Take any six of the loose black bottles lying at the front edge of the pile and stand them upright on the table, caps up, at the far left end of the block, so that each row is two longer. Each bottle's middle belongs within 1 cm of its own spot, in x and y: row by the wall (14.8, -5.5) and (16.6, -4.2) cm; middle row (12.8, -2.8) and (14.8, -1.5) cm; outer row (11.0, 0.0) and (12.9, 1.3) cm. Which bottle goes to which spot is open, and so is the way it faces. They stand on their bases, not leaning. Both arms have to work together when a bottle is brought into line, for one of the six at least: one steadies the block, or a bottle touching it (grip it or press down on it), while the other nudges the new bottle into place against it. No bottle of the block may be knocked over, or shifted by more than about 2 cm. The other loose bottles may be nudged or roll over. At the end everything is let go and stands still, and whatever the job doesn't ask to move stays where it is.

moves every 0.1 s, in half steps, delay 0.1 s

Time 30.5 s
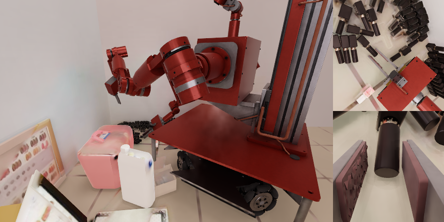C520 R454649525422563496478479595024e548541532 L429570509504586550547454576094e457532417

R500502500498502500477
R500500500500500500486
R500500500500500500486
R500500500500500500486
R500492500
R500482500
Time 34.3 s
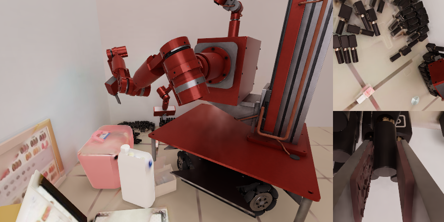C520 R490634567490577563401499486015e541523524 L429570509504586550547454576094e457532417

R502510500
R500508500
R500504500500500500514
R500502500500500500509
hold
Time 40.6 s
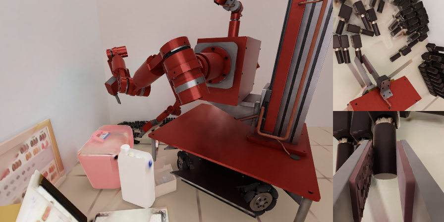C520 R449642512430569515539521590015e543535521 L429570509504586550547454576094e457532417

hold
R512474504504494496490
R524448509508488492490
R533450525488528494490
R539460545466568495490
R531476537458584503490e499488520
R523490523458592511490e504522512
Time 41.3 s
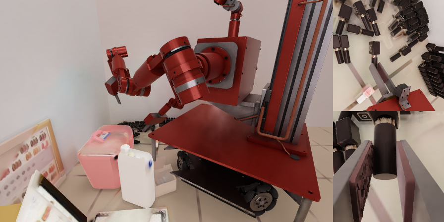C520 R457631519439575526569534565015e540522523 L429570509504586550547454576094e457532417

R523496521458598515490
R523498521461596519490
R521498519463594523490
R519498519465594525490e504538486
R521496521467594529490e510550496
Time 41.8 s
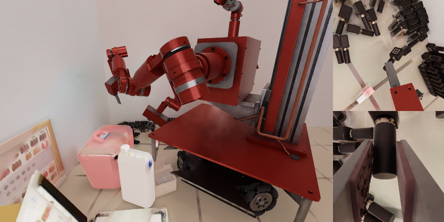C520 R463630524456578544580556480015e541528522 L429570509504586550547454576094e457532417

R525498523467594533490
R527498531471594537490
R529494539475594541490e506520502
R529492549479590545490
R526488559485590548490
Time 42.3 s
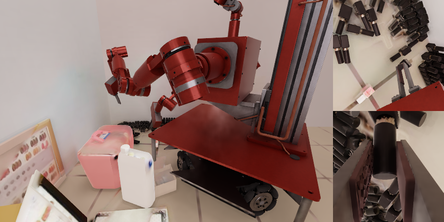C520 R470629532472580554506557418015e543538522 L429570509504586550547454576094e457532417

R526488563489588552490
R524488567490588556490
R524488573492586558490e500492514
R526488575494584558490e500490510
R528490581498578556490
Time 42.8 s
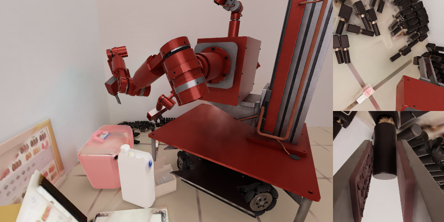C520 R477625553484573566413522455015e544538526 L429570509504586550547454576094e457532417

R530492587500570554490
R520520559501538530490
R513548528500506504490
R508548508
R504538502e501520466
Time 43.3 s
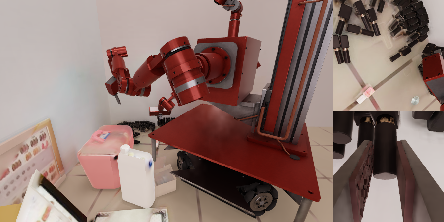C520 R482632566489570570401499485015e546542528 L429570509504586550547454576094e457532417

R500520500e499510472
hold
hold
hold
hold
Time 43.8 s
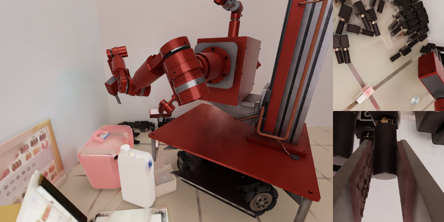C520 R482634566489570571401500484015e546544525 L429570509504586550547454576094e457532417

R504506504
R508512508
R514508506
R518502501
R514502500
R510506502
R502506500
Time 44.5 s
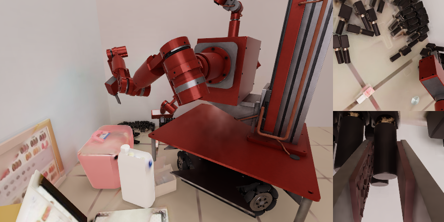C520 R485636567488570570401499485015e547544529 L429570509504586550547454576094e457532417

R496504500
R496502500502500500514
R500502500502500500508
hold
hold
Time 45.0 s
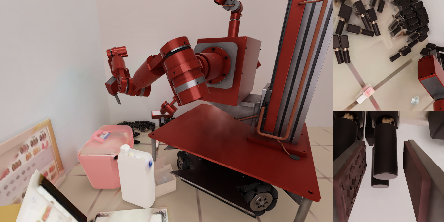C520 R485637567489569571401499485025e547544528 L429570509504586550547454576094e457532417

hold
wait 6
R500480496
R502460494
R495456470498482490506
R489456448499464480506
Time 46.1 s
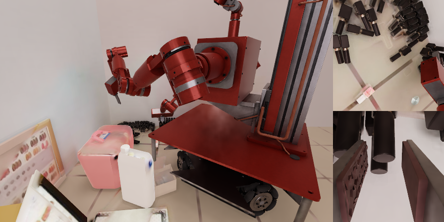C520 R485631564487570570402503479027e546539533 L429570509504586550547454576094e457532417

R482474433499436468500
R476492427501412458500
R474496433507408458500
R472496435511408460500
R470496437515408462500e500476514
